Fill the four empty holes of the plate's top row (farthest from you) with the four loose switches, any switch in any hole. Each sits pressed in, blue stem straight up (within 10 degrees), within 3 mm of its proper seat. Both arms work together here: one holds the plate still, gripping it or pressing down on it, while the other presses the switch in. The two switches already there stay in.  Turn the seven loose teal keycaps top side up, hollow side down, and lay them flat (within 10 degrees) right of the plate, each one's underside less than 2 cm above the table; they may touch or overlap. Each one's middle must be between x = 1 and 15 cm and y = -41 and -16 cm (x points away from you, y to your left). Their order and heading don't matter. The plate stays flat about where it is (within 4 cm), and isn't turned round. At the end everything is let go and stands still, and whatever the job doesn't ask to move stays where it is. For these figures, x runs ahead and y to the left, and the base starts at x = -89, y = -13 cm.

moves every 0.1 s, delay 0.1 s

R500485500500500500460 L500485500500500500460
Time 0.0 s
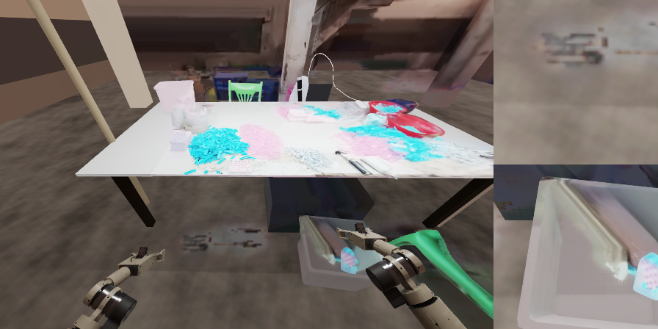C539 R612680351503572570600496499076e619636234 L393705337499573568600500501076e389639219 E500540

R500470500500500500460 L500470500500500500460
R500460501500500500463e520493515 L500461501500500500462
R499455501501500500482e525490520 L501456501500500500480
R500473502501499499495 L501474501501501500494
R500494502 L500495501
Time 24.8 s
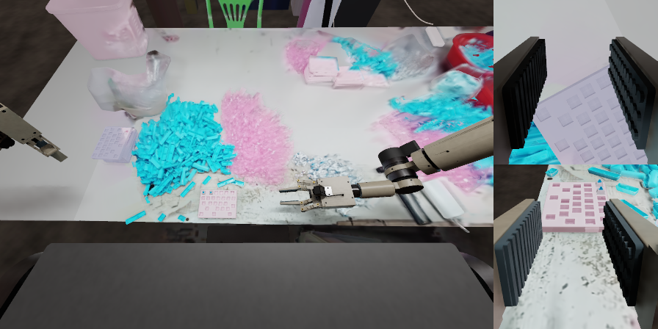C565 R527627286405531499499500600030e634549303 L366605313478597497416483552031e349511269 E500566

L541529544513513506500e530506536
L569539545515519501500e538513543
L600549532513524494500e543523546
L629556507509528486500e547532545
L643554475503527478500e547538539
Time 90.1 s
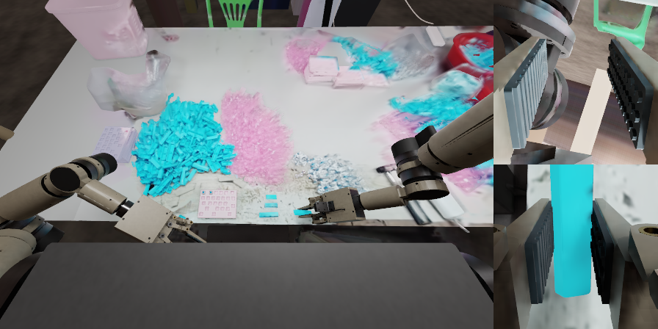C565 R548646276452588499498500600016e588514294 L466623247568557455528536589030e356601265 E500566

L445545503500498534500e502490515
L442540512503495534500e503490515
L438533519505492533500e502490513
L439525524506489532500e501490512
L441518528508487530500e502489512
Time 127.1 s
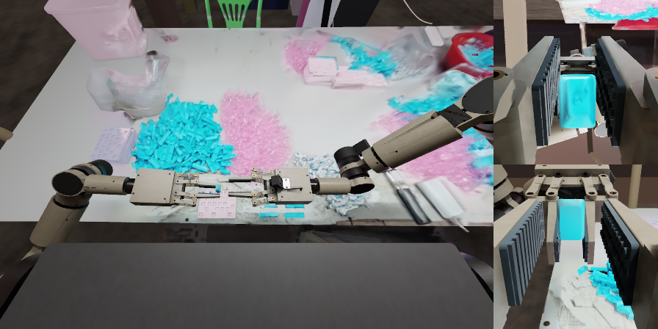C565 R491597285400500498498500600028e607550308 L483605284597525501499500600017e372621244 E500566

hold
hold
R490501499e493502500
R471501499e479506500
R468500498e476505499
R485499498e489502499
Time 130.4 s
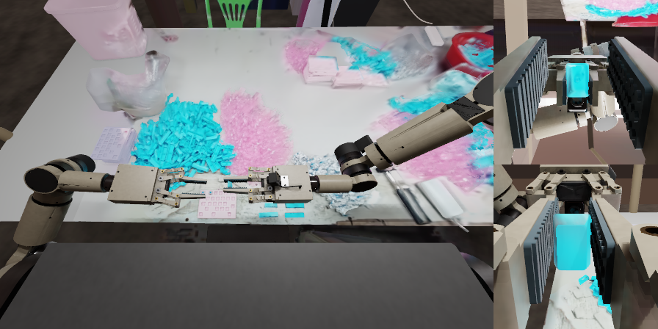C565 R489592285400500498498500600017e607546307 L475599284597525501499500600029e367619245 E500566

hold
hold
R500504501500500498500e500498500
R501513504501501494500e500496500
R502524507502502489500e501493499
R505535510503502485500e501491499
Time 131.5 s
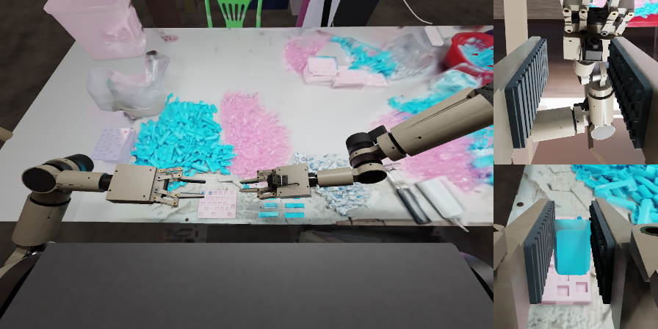C565 R499622292412547504501494600017e608536306 L474599284597525501499500600029e366619245 E500566

R543542506499500475500e502484496
R544535503499500477500e502484496
R544528500498500479500e501486496
R541521497497500482500e502487496
R534514496497500486500e502490497
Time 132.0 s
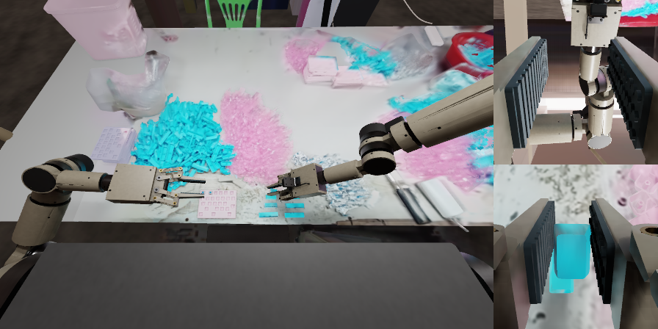C565 R523643294441581502499497600017e609528304 L474599284597525501499500600029e366619245 E500566

R526509496497499490500e501492497
R514504498499499494500e501496499
R505501500e498497499
hold
hold
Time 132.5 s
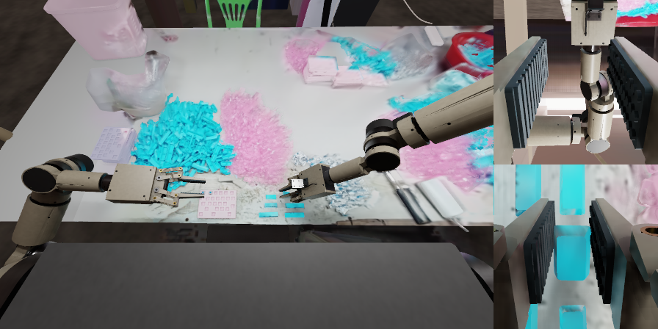C565 R533646293452588499498500600017e608525303 L474599284597525501499500600029e366619245 E500566

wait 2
R500503500500500494500
R501507500500500488500
R500507500500500486500
R499507500500500486500
R499506500501499486500
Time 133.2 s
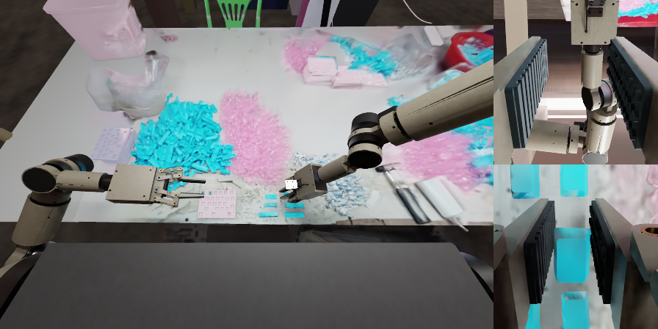C565 R533649293469595499499501600017e595521300 L474599284597525501499500600029e366619245 E500566

R499506500501499486500
R499507500500500486500
R499507499500500486500
R498505500500500493500
R498504500
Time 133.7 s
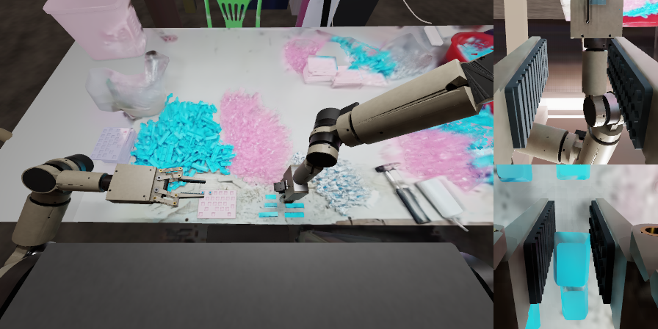C565 R534652293494600499498500600017e577521295 L474599284597525501499500600029e366619245 E500566

R500505500
R500505500
R500504500
R500504500
R500503500500500500514
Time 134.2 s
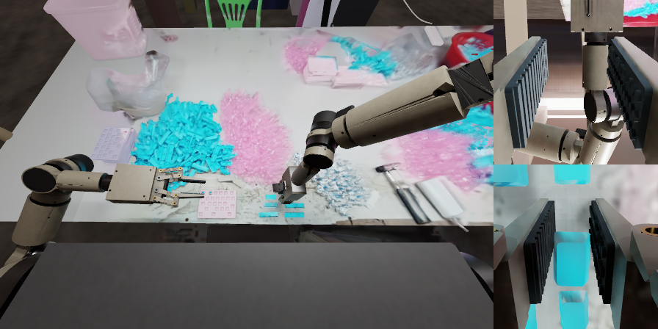C565 R533655293495600499498501600017e576523295 L474599284597525501499500600029e366619245 E500566

R500501500500500500507
hold
hold
hold
hold
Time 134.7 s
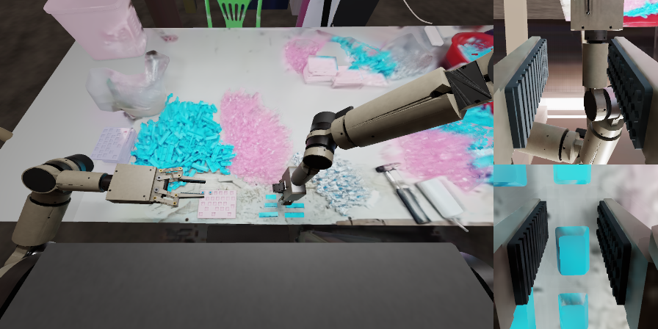C565 R534655293495600499498501600025e576523295 L474599284597525501499500600029e366619245 E500566

hold
R500492500500500500504
R500484500
R500475500500500500534
R500468500500500500532
R499464501501500500521e516478495
R499461501501500500505e518477494
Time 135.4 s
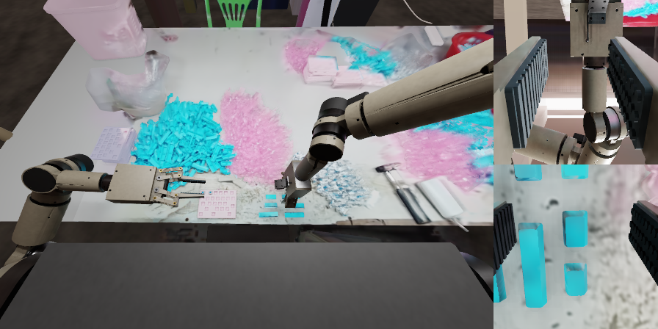C565 R534643293495600499498501600056e579515293 L474599284597525501499500600029e366619245 E500566

R499477501
R500495501
hold
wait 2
R503499505499499502500e509501504
R512496518498499505500e530502511
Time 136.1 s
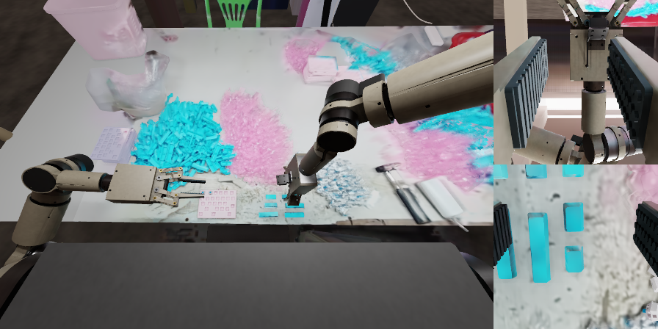C565 R534635293494600500498500600058e586510292 L474599284597525501499500600029e366619245 E500566

R524494532499500508500e552504515
R534494539499501510500e567507514
R540495538500501510500e570509508
R538497530501501509500e559508501
R525499518501502505500e537505498
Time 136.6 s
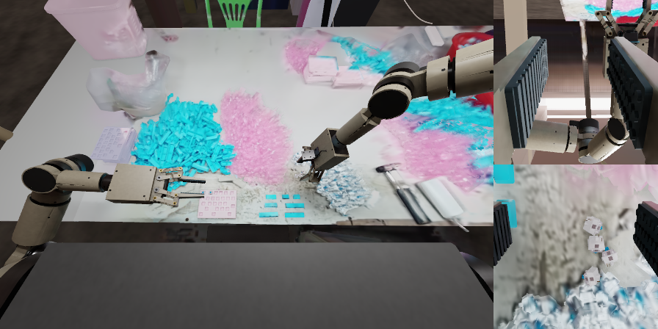C565 R549632311478598499497501600058e612513298 L474599284597525501499500600029e366619245 E500566

R511500507e514503499
hold
hold
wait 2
L500499498498500499500e500500499
L502496494492500497500e498500496
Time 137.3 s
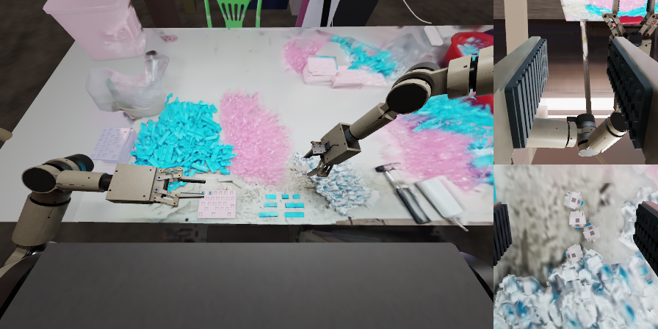C565 R554632314475597500499500600058e621514298 L475599284597525501499501600029e366619244 E500566

L504494490484499495500e497500493
L505492487476499493500e495500488
L506490486469499491500e493499485
L505490489463498490500e492499482
L503491492457497489500e491498479
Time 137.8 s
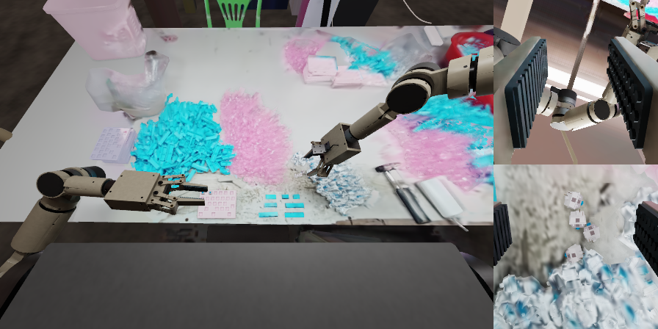C565 R554632314475597500499500600058e621514298 L477593278600507495500550587029e363618238 E500566

L502494498452497489500e491497478
L501500505447496490500e491496478
L499509511445495491500e491495477
L496521515442494492500e490494476
L495533517440494493500e490493477
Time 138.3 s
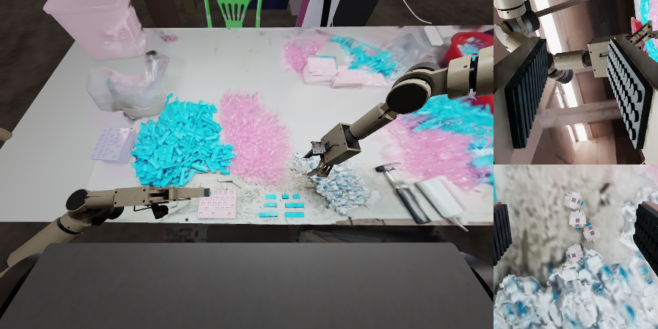C565 R554632314475597500499500600058e621514298 L477594281599488507511599513030e359616227 E500566

L494545515441493494500e491492479
L492556512442492495500e491491479
L491562504446492497500e493492482
L491565496450492498500e493492483
L490564490456493499500e494492486
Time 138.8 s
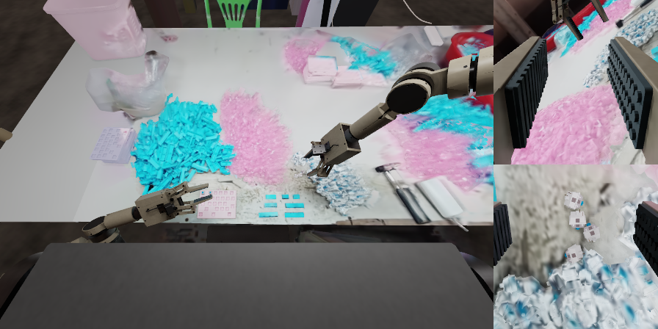C565 R554632314475597500499500600058e621514298 L473626287594502534528547417030e354612215 E500566

L490559485461493500500e495493488
L491548484469494500500e496494490
L493536485478496500500e497495493
L495520491488497501500e498497496
L498507496496499501500e499499498
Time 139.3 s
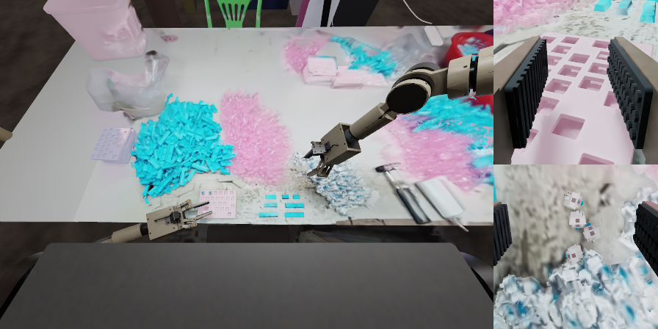C565 R554632314475597500499500600058e621514298 L469648281591520537537502407030e352609211 E500566

hold
hold
hold
hold
L500501500499500499470
L500502500499500499470
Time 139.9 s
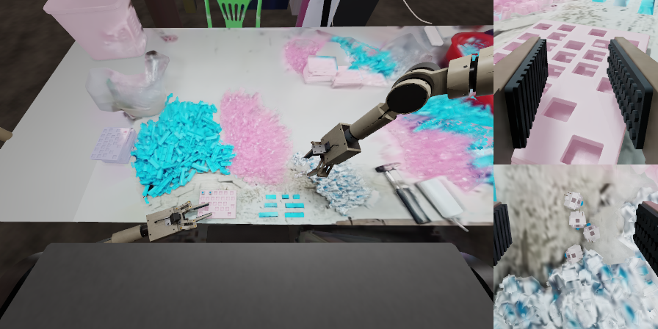C565 R554632314475597500499500600058e621514298 L468649280591521536537500407020e352608210 E500566

L500502500500500500481
L500502500
L499502500
L499503500
L500503499
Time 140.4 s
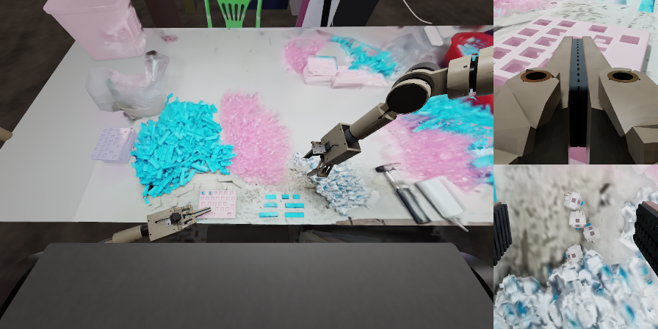C565 R554632314475597500499500600058e621514298 L468650280591521536537499407000e352609210 E500566

hold
L500502500
L500502500
L500502500
L500502500
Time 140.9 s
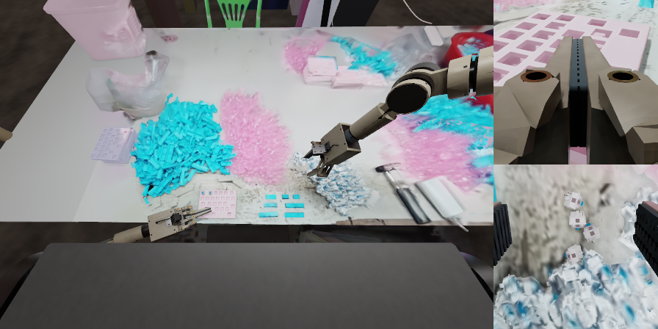C565 R554632314475597500499500600058e621514298 L468651280591521536537499407000e352609210 E500566

L500502500
hold
hold
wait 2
L499502500
L499502500
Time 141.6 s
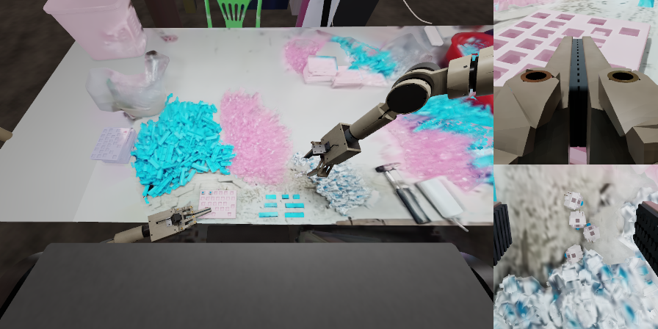C565 R554632314475597500499500600058e621514298 L468652280591521536537499407000e353609210 E500566

hold
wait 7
R500501499500498500500e500501501
R500502498501494500500e500503502
R501503497502489499500e499504502
R502505495502483498500e498506504
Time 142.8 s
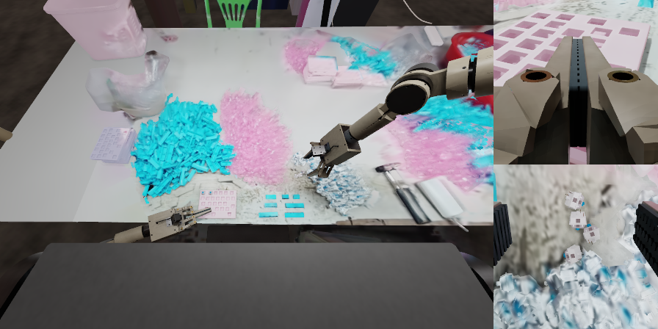C565 R554633313476597499489499599058e621516298 L468652280591520536537499407000e353609210 E500566

R502507494503479498500e498508505
R502508494504476497500e498510505
R503509493504472497500e497511506
R503509494504469497500e497512506
R504509496504469497500e497513506
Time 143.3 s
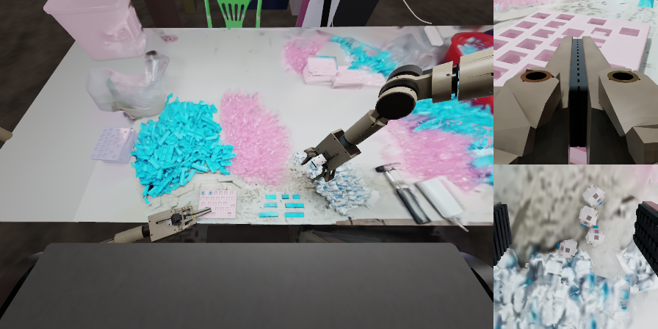C565 R556637310484599496443494582058e620521301 L468652280591520536537499407000e353609210 E500566

R504510497504467497500e498513506
R505510498504467497500e497514506
R505510499503467498500e498514505
R505510501503468497500e498514505
R505509503504470497500e497514505
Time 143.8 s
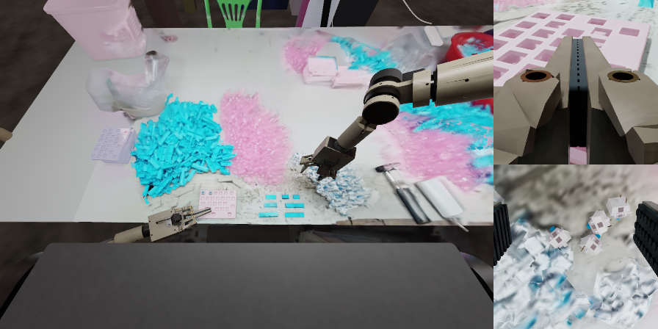C565 R559643310492600496405494531058e618528304 L468652280591520536537500407000e353609210 E500566

R504508503503471498500e498512504
R504507503503474497500e498512504
R504507504503477497500e498511503
R502506503501480498500e498509503
R502505504501484498500e499508502
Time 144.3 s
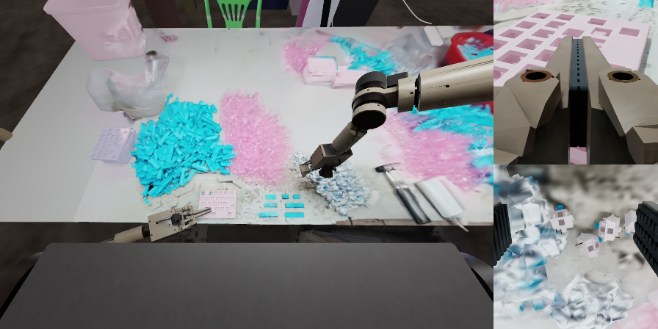C565 R562647312499600499401499483058e617533306 L468652280591520536537500407000e353609210 E500566

R501503503501489499500e500506501
R501502501501493500500e500503501
Re500501500
hold
hold
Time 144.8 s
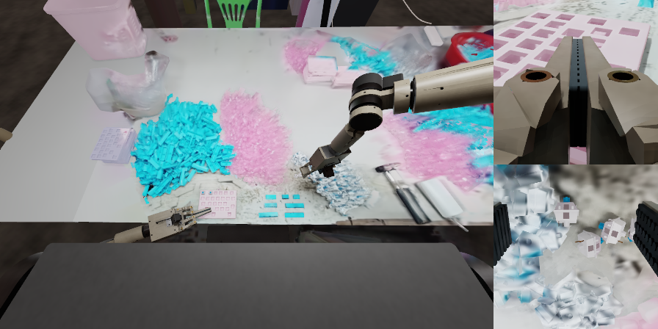C565 R562648313500600501404500472058e617535306 L468652280591520536537500407000e353609210 E500566

hold
hold
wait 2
R500501500500500500460
R500502500500500500460
R500502500499500500460
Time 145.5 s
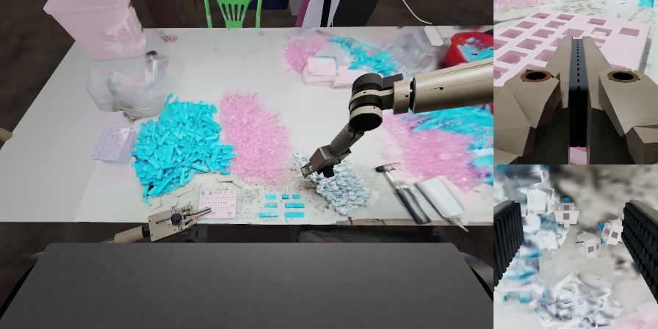C565 R562648313500600501404500472038e617535306 L468652280591520536537500407000e353609210 E500566

R499502500499500499471
R499502500500500500486e493494499
R500502500e495493499
R501502501
R500503500
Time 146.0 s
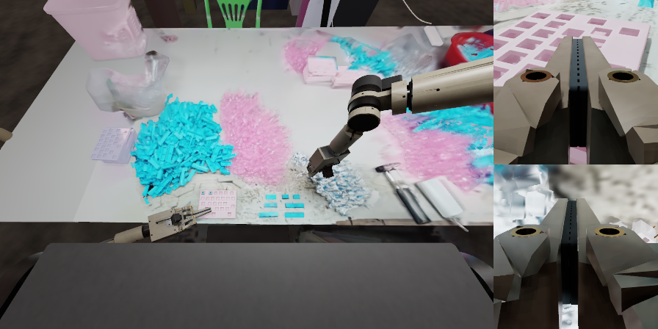C565 R562649313500600500404500472000e616534306 L468652280591520536537500407000e353609210 E500566

R500503500
R500502500
R500502500
R500503500
R500503500
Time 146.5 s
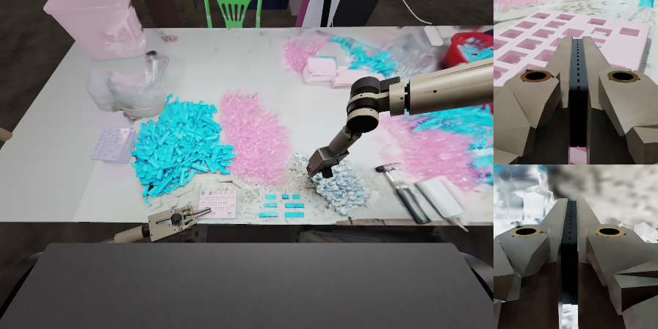C565 R562650313500600500404500472000e615535306 L468652280591520536537500407000e353609210 E500566

R500502500
R499502501
R499502501
R500502500
hold
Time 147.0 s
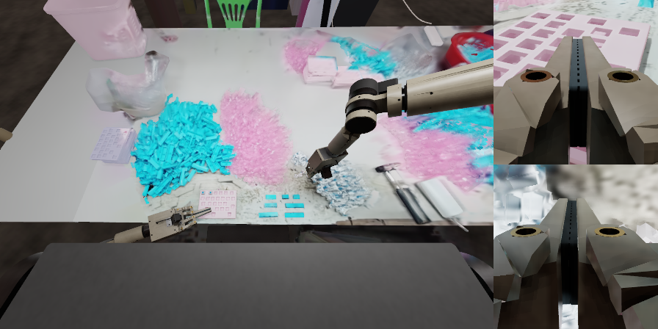C565 R562651313500600500404500472000e615536306 L468652280591520536537500407000e353609210 E500566

R500501500
R500502500
hold
R500502500e496498500
hold
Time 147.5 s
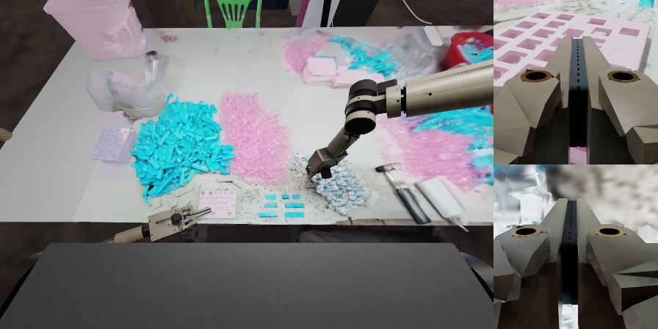C565 R562652313500600500404500472000e615536307 L468652280591520536537500407000e353609210 E500566

R500501500
R500502500
hold
R500501500
R500502500
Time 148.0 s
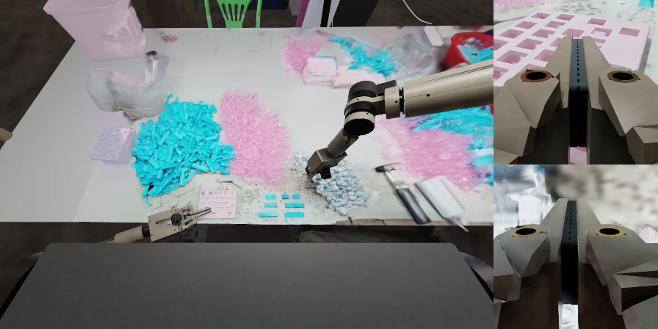C565 R562653313500600500404500472000e614536306 L468652280591520536537500407000e353609210 E500566

R500502500
R500500500
hold
R500500500
R500499500
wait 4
R500501500
R499501498
R497501495
R497501494
R497500494
R497500494
R497501495
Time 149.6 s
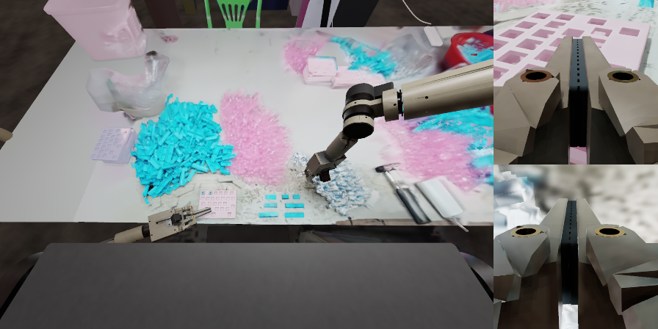C565 R561653311500600500404500472000e613535307 L468652280591520536537500407000e353609210 E500566

R497501495
R496500494
R497500494
R497501494
R497501495
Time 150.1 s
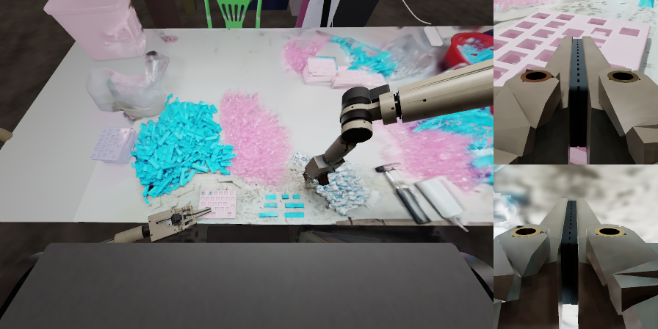C565 R559653307500600500404500472000e611535306 L468652280591520536537500407000e353609210 E500566

R497500495
R498500496
hold
R500497500
R500494500
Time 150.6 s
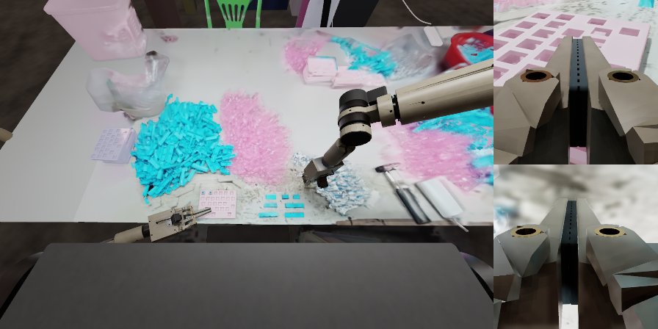C565 R558652306500600500404500472000e609534306 L468652280591520536537500407000e353609210 E500566

R501495499505500501523
R501497498509500502523
R502498497509500502518
R502499498507500502500
R502499498507499502500
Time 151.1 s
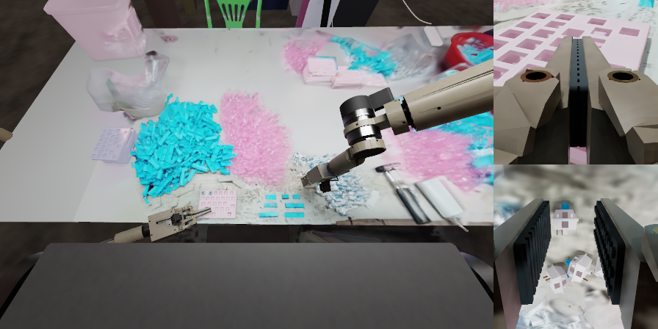C565 R559650305496599513404500472022e605526304 L468652280591521536537500407000e353609210 E500566

R502498498507500502500
R501498498506500501500
R501499498505500501500
R501499498505500501500
R501499498504500501500
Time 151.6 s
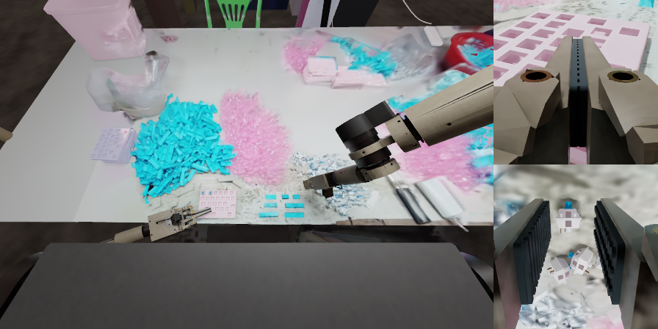C565 R559649304493597525404500473022e599521301 L468652280591521536537500407000e353609210 E500566

hold
R501500498503500501500
R501499498505500502500
R500500497504500501500
R500500498504500501500
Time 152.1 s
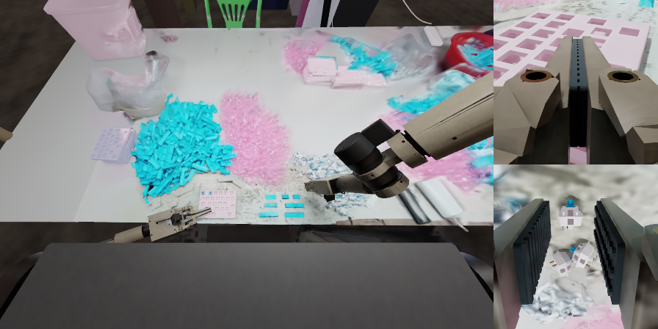C565 R560649304491595531404500472022e596521301 L468652280591521536537500407000e353609210 E500566

R500499498505500502500
R501499497505500501500
R501500497504500501500
R500501498
R500501498
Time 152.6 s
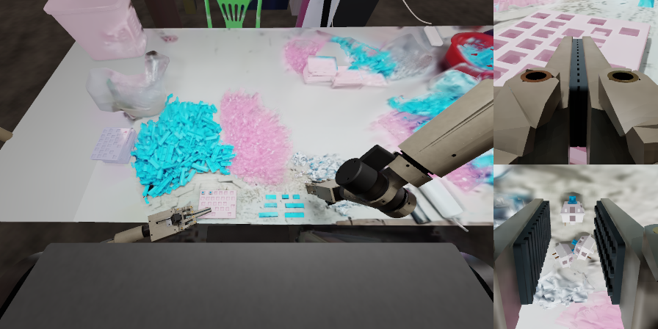C565 R560648303489591539404500473022e593525302 L468652280591521536537500407000e353609210 E500566

hold
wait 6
R499505502
R499509504
R499510504500499500500
R499511504
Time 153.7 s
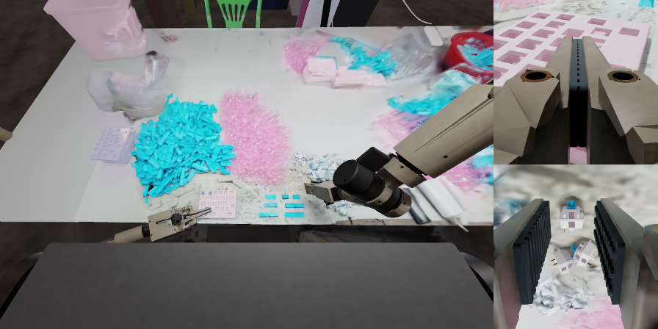C565 R560650304489591539404500473022e593527303 L468652280591521536537500407000e353609210 E500566

R500508503
R500505502
R500504502
R500504502
R499505501
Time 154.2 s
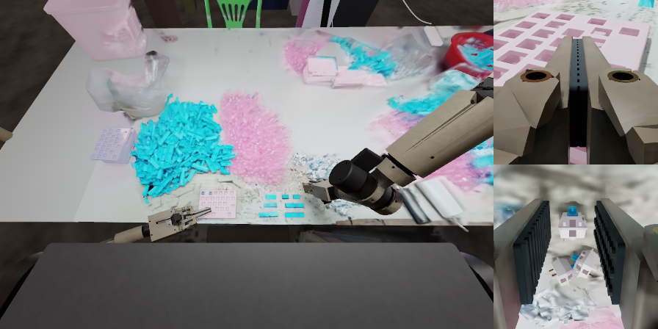C565 R560654305488591539404500472022e592530303 L468652280591521536537500407000e353609210 E500566

R499505501e495502500
R500502501500500500488
R500500501500500500488
R500501500500500500491
hold
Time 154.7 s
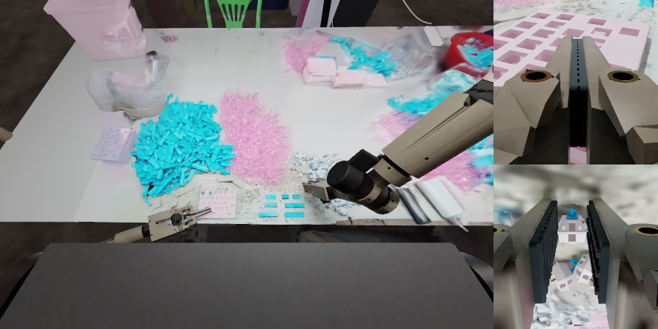C565 R559655306488591540404500472014e591530303 L468652280591521536537500407000e353609210 E500566

hold
hold
R500495499500500500506
R500490499
R500485500
R500481501
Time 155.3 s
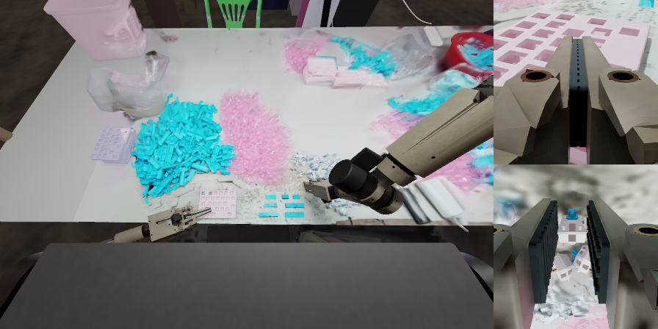C565 R560651306489591539404500472014e592526302 L468652280591521536537500407000e353609210 E500566

R499478501
R500476500
R500486501
R499497502
hold
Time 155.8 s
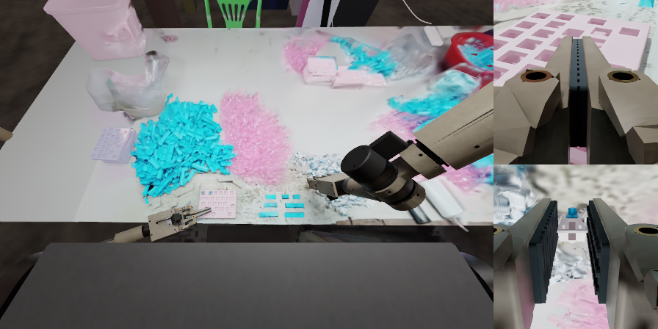C565 R560643306489591540404500472014e595518299 L468652280591520536537500407000e353609210 E500566

hold
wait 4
R486500499499499504500e502502502
R451499497495497515500e508507505
R416491496491496527500e515512508
R401478499490495532500e519516510
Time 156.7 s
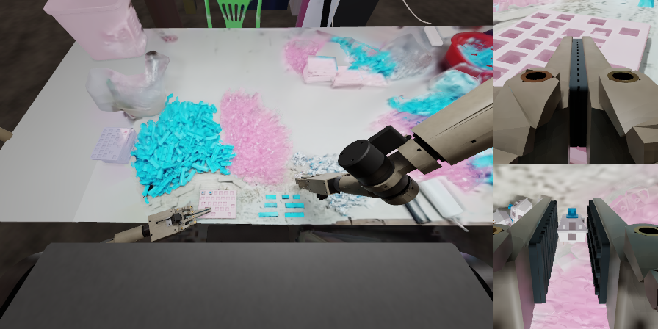C565 R543642305472590534407482469014e597520300 L468652280591520536537500407000e353609210 E500566

R410467502491494530500e520517510
R432465504493495525500e517515507
R462476504496497515500e511510505
R487492502499499505500e504504502
R498499501
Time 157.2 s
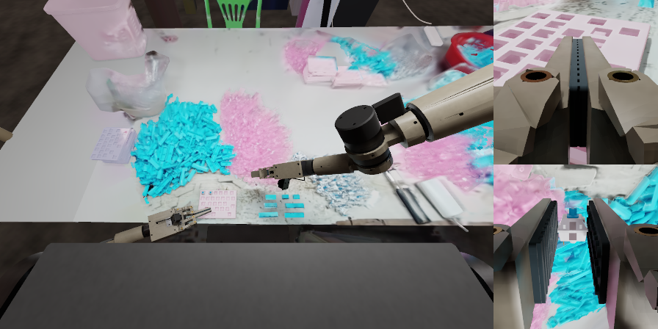C565 R508627305434572519426441466014e605526304 L468652280591520536537500407000e353609210 E500566

hold
hold
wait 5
R498503499497501501500e500503501
R492508495491504503500e498511504
R484515491483508506500e496521506
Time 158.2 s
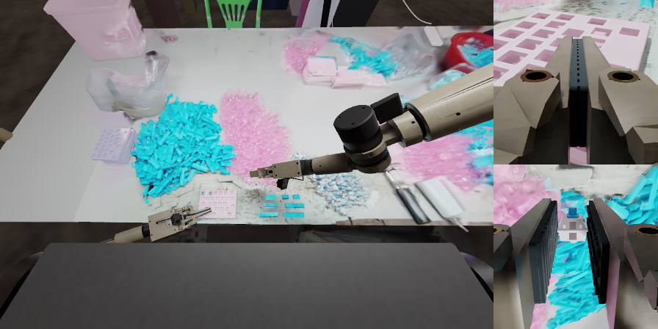C565 R506628305433572517427439470014e604529305 L468652280591520536537500407000e353609210 E500566

R476520488475512509500e495532508
R470522486469514511500e494541508
R467522485464517512500e493547506
R465521485460519512500e492552503
R464519487458519513500e491555499
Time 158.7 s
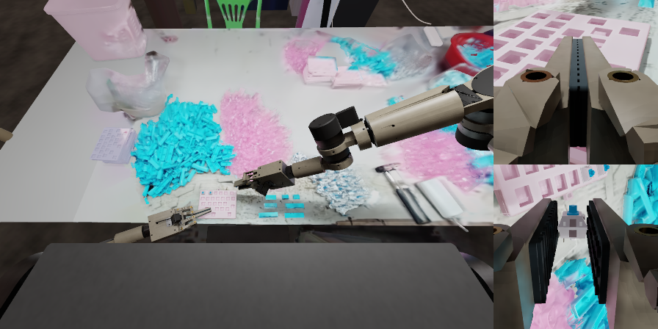C565 R489639297420559495444427539014e601551307 L468652280591520536537500407000e353609210 E500566

R467517491458519514500e492557495
R470514494458519514500e492556490
R476514499461518512500e492551487
R482512501464517512500e493546485
R488511503469514511500e494540484
